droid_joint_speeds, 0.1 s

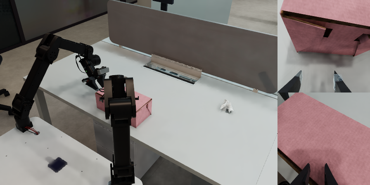R joints 42 88 48 2 5 4, 323 -27 113, 62 46 -63, 59 -81 -2, 21. L joints 0 134 102 -71 47 91, 402 175 49, -16 -74 -65, -98 2 21, 44. Camera -411 -663 833, 67 48 -57, 58 -81 0

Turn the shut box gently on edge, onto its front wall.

[-0.86, 0.02, 0.07, -0.34, -1.33, -0.87, 0.50, 0.00, 0.00, 0.00, 0.00, 0.00, 0.00, 0.50]
